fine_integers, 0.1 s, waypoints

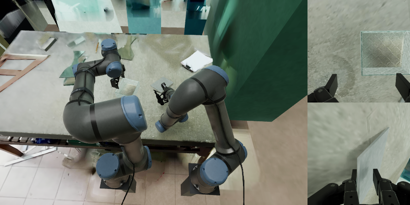R 612 -14 30, 75 24 -61, 44 51 74, 27. L 518 276 194, 2 -1 -100, 97 -26 3, 87. Camera -164 16 1050, 53 3 -84, 5 -100 -1
61164,-1445,3029,10258,21279,7957,2653,51847,27598,19378,24768,18997,244,8731

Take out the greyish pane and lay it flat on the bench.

59947,-3251,3511,10269,21414,7658,2744,51828,27606,19468,24752,18913,281,8760
